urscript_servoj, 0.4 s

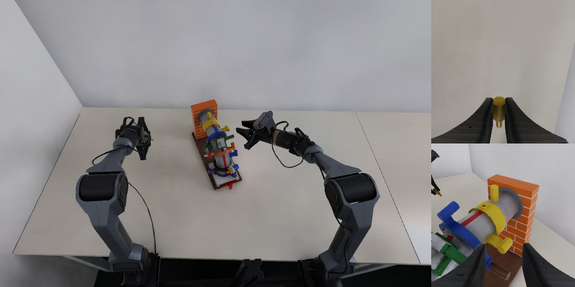R joints 6 108 -69 -75 -43 56, 454 -42 215, 53 79 -29, 83 -56 0, 32. L joints 0 105 -71 7 31 -98, 450 343 123, 50 10 -86, 86 9 51, 10. Camera -117 41 929, 57 2 -82, 3 -100 0
servoj([0.1069, 1.8865, -1.2113, -1.3148, -0.7457, 0.9813]) # right
rq_move(171) # right
servoj([0.0053, 1.8246, -1.2321, 0.1302, 0.5363, -1.7055]) # left
rq_move(230) # left

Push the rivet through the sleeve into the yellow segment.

rq_move(170) # right
servoj([-0.0732, 1.7581, -1.1674, 0.3384, 0.3895, -1.6325]) # left
rq_move(255) # left
